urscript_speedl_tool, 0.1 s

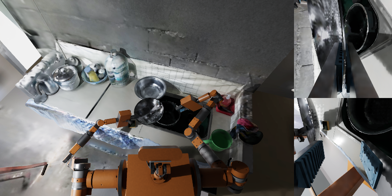R 228 1111 634, -69 72 -1, 72 69 3, 44. L -107 1182 613, 86 35 36, -31 93 -18, 2. Camera 1493, -2 83 56, 100 2 0

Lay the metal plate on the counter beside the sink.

speedl(in_tool([-0.099, 0.144, -0.074, -0.58, 0.47, 0.32]), a=5) # right
rq_move(124) # right
speedl(in_tool([-0.195, 0.082, -0.141, -0.31, -0.23, -0.10]), a=5) # left
rq_move(255) # left
